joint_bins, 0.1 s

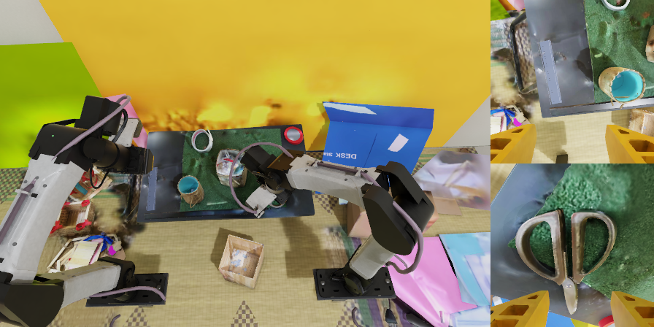R joints 47 93 61 -45 20 -90, 265 -110 261, 39 -8 -92, 67 71 22, 43. L joints -14 68 78 -74 -2 -7, 252 254 432, 44 -7 -89, -11 -99 2, 47. Camera -153 -20 1021, 56 0 -83, -2 -100 -1

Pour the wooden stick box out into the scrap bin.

127 119 127 125 127 133 117 113 125 119 135 122 118 125
